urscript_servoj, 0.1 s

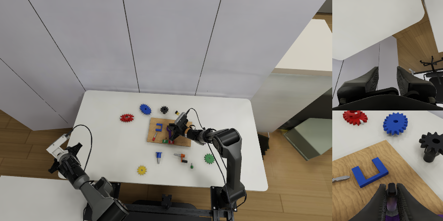R joints 29 121 -49 -38 -43 13, 376 -16 64, 50 72 -49, 82 -58 -1, 11. L joints 53 46 -30 2 36 -2, 146 488 207, 42 54 -73, -79 62 1, 32. Camera -95 6 1091, 49 0 -87, 3 -100 1
servoj([0.5034, 2.1202, -0.8474, -0.6678, -0.7437, 0.2219]) # right
rq_move(226) # right
servoj([0.9192, 0.7981, -0.5177, 0.0338, 0.6199, -0.0421]) # left
rq_move(173) # left

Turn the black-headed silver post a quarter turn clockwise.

servoj([0.6281, 2.1048, -0.7773, -0.2197, -0.7565, 0.0449]) # right
rq_move(255) # right
